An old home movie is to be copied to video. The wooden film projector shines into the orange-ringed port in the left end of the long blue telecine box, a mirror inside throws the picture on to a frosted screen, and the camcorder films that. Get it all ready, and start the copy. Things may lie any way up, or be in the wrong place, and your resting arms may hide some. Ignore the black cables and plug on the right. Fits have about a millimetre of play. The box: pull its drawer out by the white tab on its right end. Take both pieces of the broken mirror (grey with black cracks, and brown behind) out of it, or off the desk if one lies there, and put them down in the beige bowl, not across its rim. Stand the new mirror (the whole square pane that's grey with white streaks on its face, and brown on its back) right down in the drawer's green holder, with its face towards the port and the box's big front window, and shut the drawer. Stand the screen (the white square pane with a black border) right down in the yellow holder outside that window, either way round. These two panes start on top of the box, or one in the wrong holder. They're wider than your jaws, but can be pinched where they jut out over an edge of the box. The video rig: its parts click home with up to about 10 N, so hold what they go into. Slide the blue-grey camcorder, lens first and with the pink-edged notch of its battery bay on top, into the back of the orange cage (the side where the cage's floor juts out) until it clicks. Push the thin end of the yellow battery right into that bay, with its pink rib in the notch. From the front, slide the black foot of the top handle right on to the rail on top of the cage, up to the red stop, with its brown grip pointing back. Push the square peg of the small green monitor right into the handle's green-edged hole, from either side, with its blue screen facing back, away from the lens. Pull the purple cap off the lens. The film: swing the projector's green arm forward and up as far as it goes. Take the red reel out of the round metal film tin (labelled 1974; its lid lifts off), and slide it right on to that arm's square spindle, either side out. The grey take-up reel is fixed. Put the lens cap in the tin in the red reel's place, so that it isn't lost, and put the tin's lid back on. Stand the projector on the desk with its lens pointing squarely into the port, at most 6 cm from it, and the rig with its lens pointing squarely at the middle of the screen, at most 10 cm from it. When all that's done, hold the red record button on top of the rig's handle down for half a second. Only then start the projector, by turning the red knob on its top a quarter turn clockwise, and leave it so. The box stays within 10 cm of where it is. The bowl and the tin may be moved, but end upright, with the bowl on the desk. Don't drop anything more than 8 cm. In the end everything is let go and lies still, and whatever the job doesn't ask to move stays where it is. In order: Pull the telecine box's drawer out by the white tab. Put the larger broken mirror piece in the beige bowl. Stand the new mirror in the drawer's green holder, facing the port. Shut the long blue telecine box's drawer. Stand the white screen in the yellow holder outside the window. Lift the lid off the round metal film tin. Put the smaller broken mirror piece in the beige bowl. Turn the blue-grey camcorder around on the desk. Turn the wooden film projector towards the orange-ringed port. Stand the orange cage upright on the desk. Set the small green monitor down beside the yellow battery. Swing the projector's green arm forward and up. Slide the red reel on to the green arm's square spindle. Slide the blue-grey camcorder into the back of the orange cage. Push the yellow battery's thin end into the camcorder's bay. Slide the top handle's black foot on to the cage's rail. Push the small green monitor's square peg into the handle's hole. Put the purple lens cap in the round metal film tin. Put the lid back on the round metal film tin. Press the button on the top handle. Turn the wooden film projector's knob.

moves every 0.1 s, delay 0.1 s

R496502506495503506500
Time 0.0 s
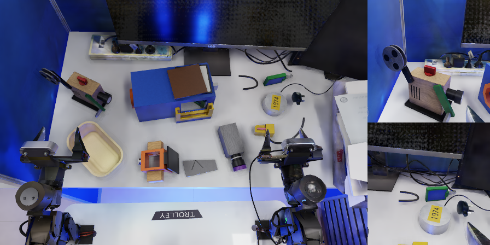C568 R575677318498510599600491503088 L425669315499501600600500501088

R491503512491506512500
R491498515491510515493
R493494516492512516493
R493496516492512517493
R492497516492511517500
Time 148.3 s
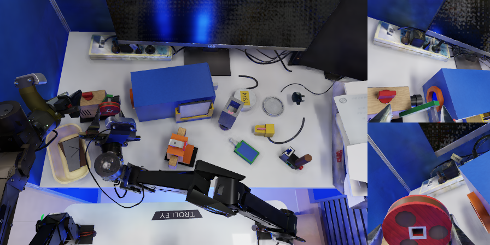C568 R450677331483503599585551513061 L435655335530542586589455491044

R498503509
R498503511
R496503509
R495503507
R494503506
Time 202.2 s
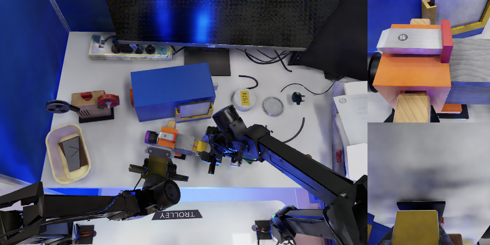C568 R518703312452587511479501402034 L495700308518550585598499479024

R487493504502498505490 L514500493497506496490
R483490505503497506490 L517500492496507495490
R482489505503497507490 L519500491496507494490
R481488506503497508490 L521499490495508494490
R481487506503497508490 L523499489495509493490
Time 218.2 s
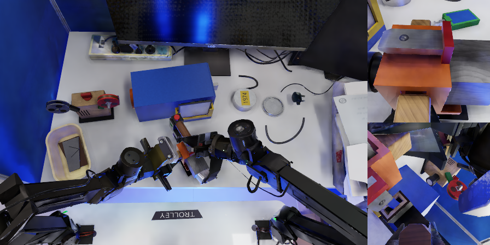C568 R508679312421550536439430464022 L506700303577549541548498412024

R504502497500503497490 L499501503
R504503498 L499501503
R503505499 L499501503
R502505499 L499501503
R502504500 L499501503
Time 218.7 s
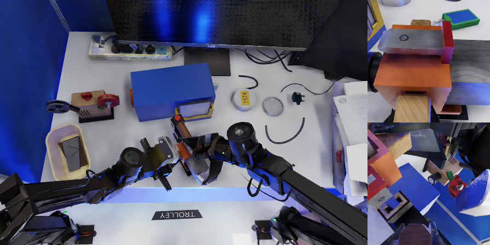C568 R508679311423551538437432464022 L506700303577549541548498412024

R502504500 L499501503
R502504500 L499501503
R501503500 L499501503
L499501503
L499501503
L499501503
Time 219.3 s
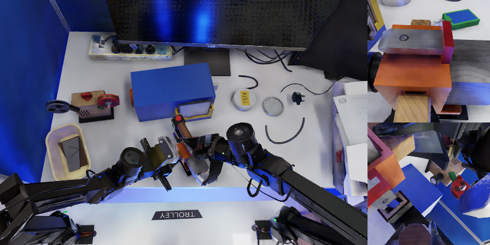C568 R509679311424552539436432465022 L506700303577549541548498412024

R501502499 L500501501500499500490
R502503497499501500490 L502501499500501499490
R502502496 L502501499
R502499496 L502501499
R503499496
R503500496
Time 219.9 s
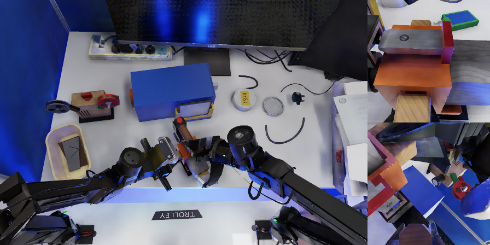C568 R510680309424553539435432466022 L506700303578548541547499412024

R503501495
R503501494
R504501493
R504501492
R503502491498500499490 L499501502499498501490
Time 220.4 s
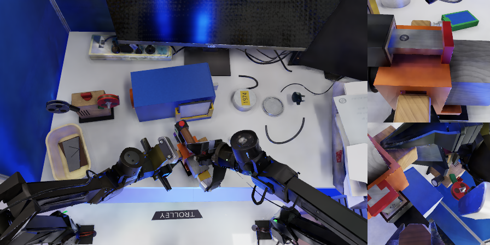C568 R511680307424552539435432466022 L506700303578548541547499412024

R503504491497499499490 L498501505499497501490
R502506490497498499490 L496501508500495501490
R501507489496497499490 L496501508500494501490
R502508487495497499490 L495501510500493501490
R503509484494497499490 L493501513500491501490
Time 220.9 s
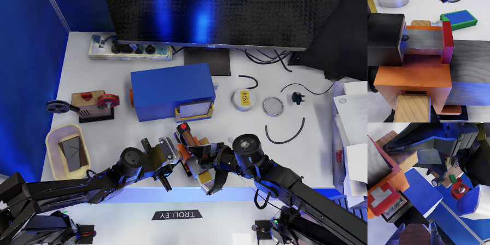C568 R512680305424552539435432466022 L506700303578548540546499411024

R503511482494496498490 L492501515500490501490
R502512483494496498490 L491501517501489501490
R502513482493496498490 L490501518501488502490
R502514480492496498490 L489500520502487502490
R502514480492495497490 L487500522502486502490
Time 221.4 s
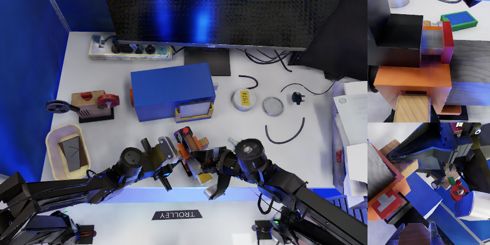C568 R514680302424553539435431467022 L506700303578548540547497412024

R502515479492495497490 L486501523502486502490
R502515480492494497490 L486501523502485502490
R502516480492494497490 L485500525502484502490
R502517478491493496490 L484500527502483503490
R502518477491493496490 L483500529502482503490
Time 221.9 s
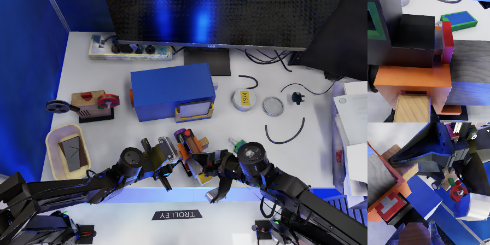C568 R515680300424553538436431468022 L506700303578548540547498412024

R502519476491493496490 L482500529503481503490
R502519477491493496490 L482500529503481502490
R501518479491493496490 L482500530503481502490
R500518480491493496490 L483500530503481503490
R500518481491493496490 L483500530503481503490
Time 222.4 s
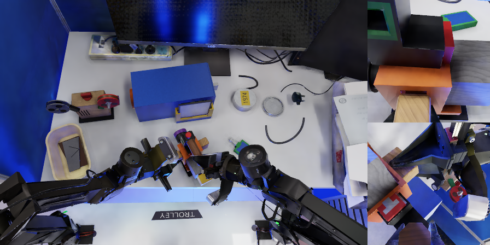C568 R515680299424553538436430468022 L506700303578548540547497412024

R500518481491493496490 L482500530503481503490
R500518481491493496490 L483500529503481503490
R500518481491493496490 L483500530503481503490
R500518481491493496490 L482500530503481503490
R500518481491493496490 L482500530503481503490
R500518481491493496490 L483500530503481503490
R500512487494495497490 L488501520502487502490
R500506494498497498490 L494501510501493502490
R500503498500498499490 L498501504500497501490
R500500502502500499490 L501502498500501501490
R500500502502500499519 L501501499
R500500502502500499519
R500500501501500499515
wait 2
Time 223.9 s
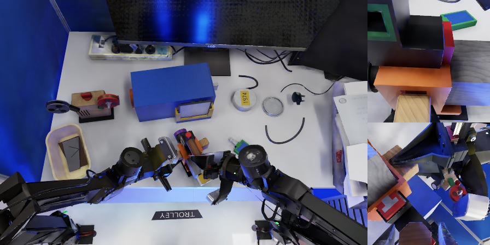C568 R515680299424552539435431467040 L506700303578548540546498411024

hold
hold
R505497497
R510494495
R511493495
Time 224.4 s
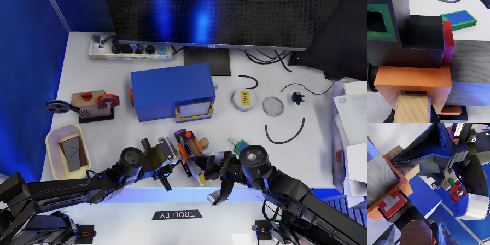C568 R517679299425553540435432467040 L506700303578548540546498411024

R508495494
R506497494
R506497495
R506496495
R505496495
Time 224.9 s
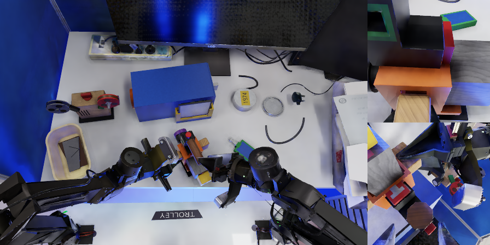C568 R520677297425553540435432467040 L506700303578548540546498411024

R505496496
R503498497
R500499498
R499500498
hold
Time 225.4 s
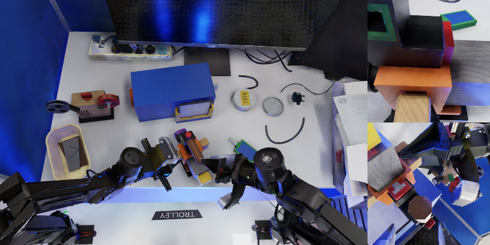C568 R522676296425553540434432467040 L506700303578548540546498411024

hold
R505497499495504505500 L498495502
R510495499491509510500 L496489503
R513495499487513512500 L488490508500503500490
R514497499486513512500 L483492515502505499490
R514496500486513513500 L480492520505506499490
R514497500485513513500 L477493524507504500490
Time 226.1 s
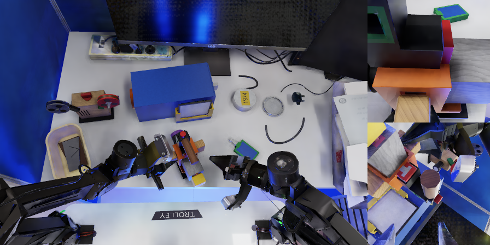C568 R527672296424546546443419486040 L502699302581550530538492408024

R514497501485514513500 L475493527507503500490
R514497501485514513500 L474493529508503501490
R514498501486513513500 L475494530508503501490
R514498501486513513500 L476495528508504501490
R514498502485513513500 L484501522508502501490
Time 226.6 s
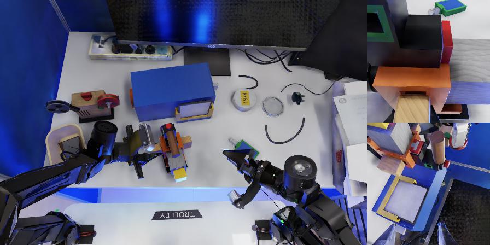C568 R535669297426541554460410515040 L490699308585549519527491404024

R514498502485513513500 L492508516508499501490
R514496502486513513500 L496507514508497502490
R513495502487513513500 L495506514506495504490
R513496502487513514500 L494506513505494505490
R514497502486513514500 L494506513504494505490
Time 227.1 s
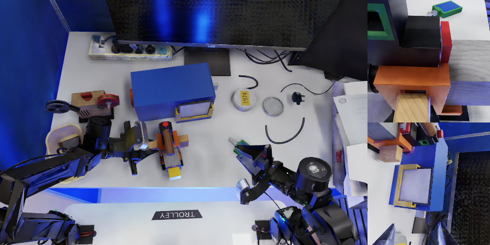C568 R542667299432540561484410540040 L489699310588545516521494403024

R514497503486513514500 L494506513504494505490
R513497503487513514500 L494506513504494505490
R513498502487513514500 L494506513504494505490
R513498502487513514500 L494506513504494505490
R512498503487513514500 L494506513504494505490
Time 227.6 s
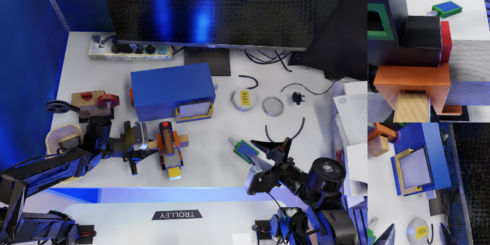C568 R549666301439540569512419558040 L489699310588545516521494402024

R512499503487513514500 L494506513504494506490
R513500504486513514500 L494506513504494506490
R512500503486513514500 L494506513504494506490
R511501503487512514500 L494506513504494505490
R512501503487513514500 L494506513504494505490
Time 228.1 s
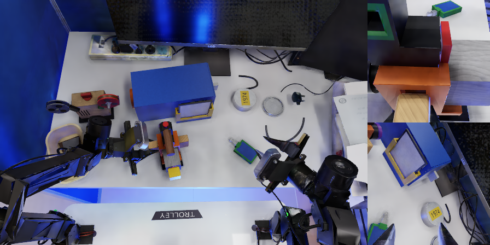C568 R555665303447543573541437566040 L489699310588545516521494402024

R512502503487513515500 L494506513504494505490
R511502503487513515500 L494506513504494505490
R510503503487513514500 L494506513504494505490
R511502503488513514500 L494506513504494505490
R512503503488514514500 L494506513504494505490
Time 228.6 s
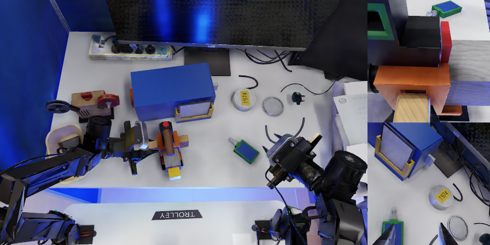C568 R561665304455548575566461565040 L489699310588545516521494402024

R511504502487514514500 L494506513504494505490
R505503501491508510500 L494506513504494505490
R506504501492508508500 L494506513504494505490
R507504501492509509500 L494506513504494505490
R507504501492510509500 L494506513504494506490
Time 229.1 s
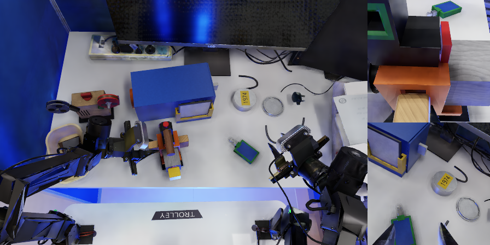C568 R564666306459553575580482557040 L489699310588545516521494402024

R507504501492509509500 L494506513504494506490
R508504502491510509500 L494506513504494505490
R507505502491510509500 L494506513504493505490
R504503500495507506500 L494506513504493505490
R502502500497503503500 L494506513504493505490
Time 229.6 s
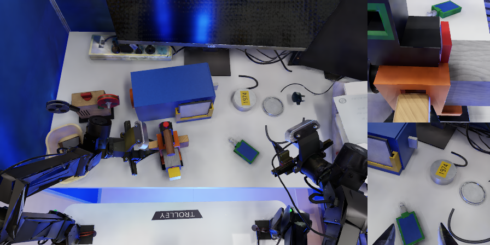C568 R567667307463557573589499546040 L489699310588545516521494402024

L494506514504493506490
L494506514504493506490
L493506514503493506490
L493506514503493506490
L494506513504493505490
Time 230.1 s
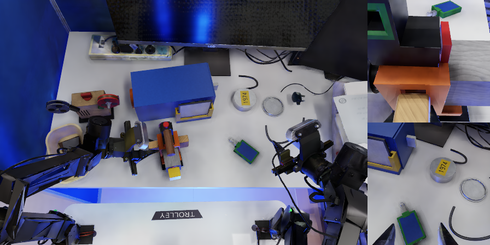C568 R567667307463558573590500545040 L489699310588545516521494402024

L494506513504493505490
L494506514504493505490
L494506514503493506490
L494506514503493506490
R506513503499493499508 L498503507501497502490
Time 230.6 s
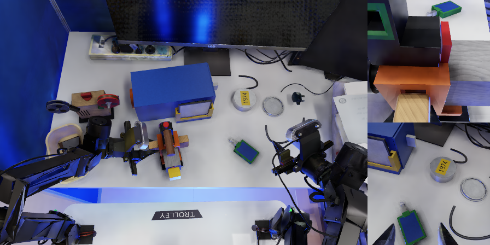C568 R568667307463558573590501544040 L489699310588545516521494402024

R512526506498485498508 L502500499500501499490
R507521503499486498500
R501522499502487498509
R500528498503487500508
R503538497501487501500
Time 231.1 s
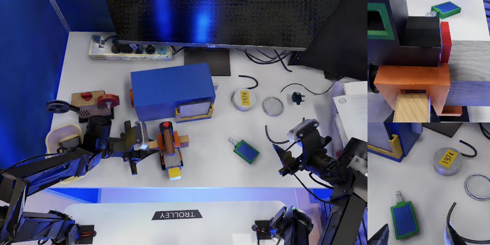C568 R572678308454561565582502557053 L489699310588544516520494402024

R501523499503490500500
R498522498505491500506 L501501501500500500517
R496528498505491501506 L501501501500499500517
R496531496504491502500 L500500502501499501513
R495525497505492501505 L499496508505498501500
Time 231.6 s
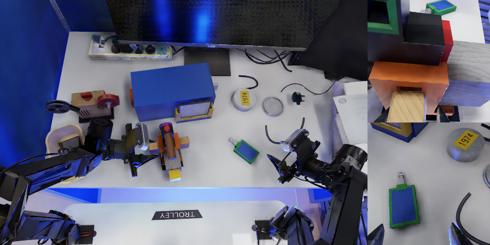C568 R572693306444559558574504568060 L490700308589545512519489402038

R492523497506492502500 L499497508505498501500
R489522497506493503506 L499498506504499501500
R487522498506493503500 L500498505503499500500
R483519499507493504506 L500499503
R480517499508494504505 L500499503
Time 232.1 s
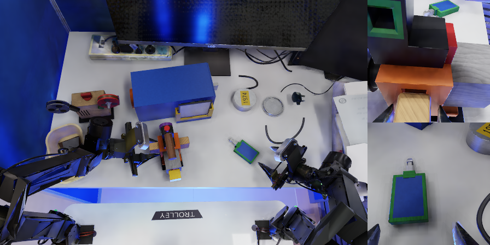C568 R569705304436554554566503575068 L489700309588545515520492402039

R486508500506496503500 L487492500
R494500501503499502500 L473486497
R497498500 L478490493
R497498498 L489496492496499502500
R496499498 L495495493495496503500
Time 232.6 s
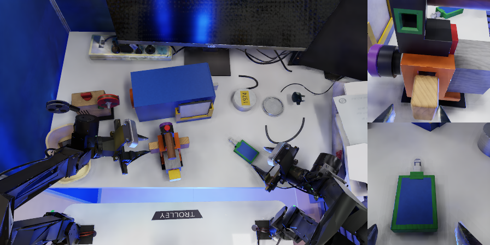C568 R565709305433550555563499578071 L482695310588545518523495403039

R496499498 L496491495492490504500
R497499498 L497489495489485506500
L499487496487482507500
L500486496486481507500
L501485497486481507500
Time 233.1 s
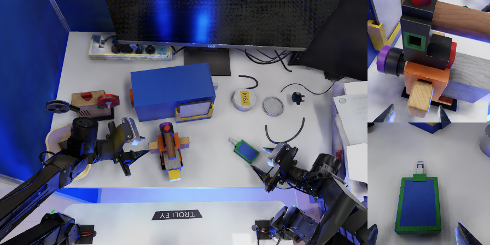C568 R565708304432549555563501578072 L482688308580553529540489409039

L502484497487481507500
L503484497487480508500
L503483497487480508500
L504483497487480508500
L504484497488480508500
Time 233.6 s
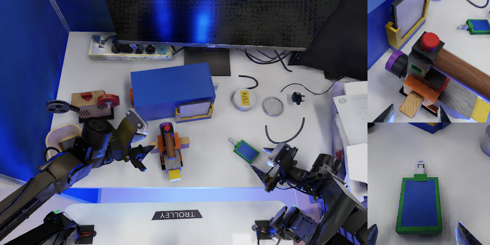C568 R565708304432549555563501578072 L485677308564566540565481427039

L505485497488479508500
L504486497488479508500
L505487498488479508500
L504488498488480509500
L504490498489480509505
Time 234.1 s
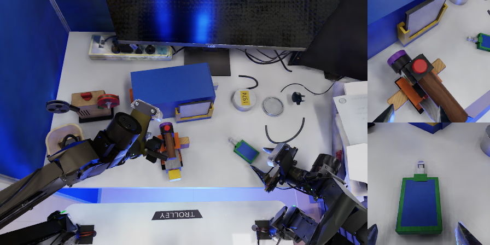C568 R564708304432549555563501578072 L491667308545578544585478452039

L504492497489480509505
L504495497489480509500
L503497498489480509500
L501500498490480510500
L500503498490480510500
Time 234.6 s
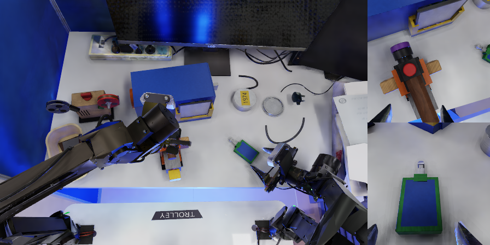C568 R564708304432549555563501578072 L496662309524588540597482481044

L500507498490480510500
L498509499491481510500
L495508499494487507500
L494507499496491506500
L495507500496492505500
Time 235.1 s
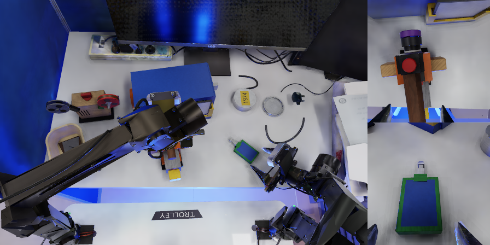C568 R564708304432549555563501578072 L499665309507595532599491507044

L496509500496491506500
L496509499495491506500
L495508499496492506500
L494505498497495504500
L494503498498498503500
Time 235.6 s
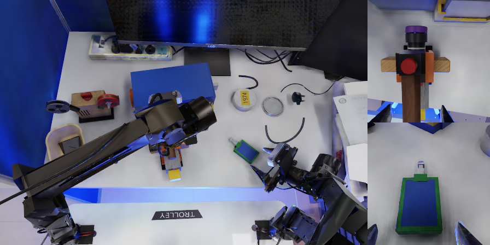C568 R564708304432549555563501578072 L499668310499596527598496518044

L494501498499499503500
L494501498
L494501499
L494502499
L496502500
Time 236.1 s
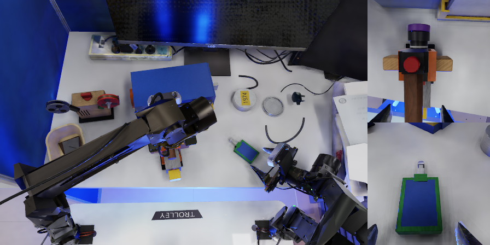C568 R564708304432549555563501578072 L499668309498597526598497519044

L497501500
L498501500
hold
hold
hold
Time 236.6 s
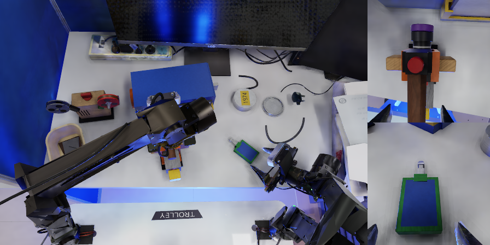C568 R564708304432548555563501578072 L498668309497597526598498519044

R490506509 L498514503
R479512518 L497528507500501501500
R486510520 L499523508
R494507520501504498500 L503514507502502498500
R493508516500503499500 L503511506502501497500
R495506512500503499500 L502508504
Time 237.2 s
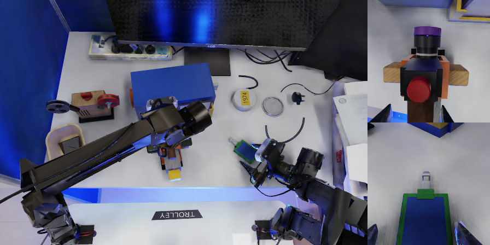C568 R556713308430548553561502579072 L496679311494597525598501520044

R500502510501503498500 L503503503
R502501507501502498460 L503499502501501498460
R503502504500502498460 L502498501501501499460
R503501503500502498460 L502498501500501499471
R503501503500502498460 L500498501500501499479
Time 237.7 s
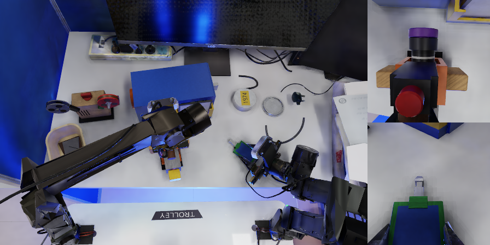C568 R555713311430548554562502579048 L497681312495597526598500519022

R502502503500501498460 L500498500500501499479
R502502503500501498460 L501498500500501500479
R502501502 L501498500
R503501501
R502502501
